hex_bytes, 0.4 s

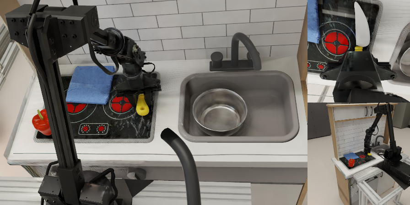R -142 671 495, -1 100 -1, 100 1 6, 23. Camera 754, -14 80 58, 99 17 0

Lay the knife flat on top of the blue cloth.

92456B7CB7F78075EEFFF
